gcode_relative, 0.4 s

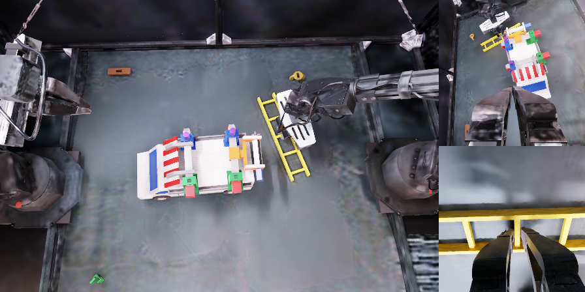R 128 -163 14, 0 0 -100, -96 -28 0, 5. L 47 233 362, 5 -71 -70, -96 15 -22, 0. Camera -188 29 822, 34 -2 -94, -3 -100 1

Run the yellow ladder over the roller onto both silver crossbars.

T1 G91 G1 X-4.2 Y-1.4 Z46.5 A-0.1 B-0.1 C3.8 S0.0
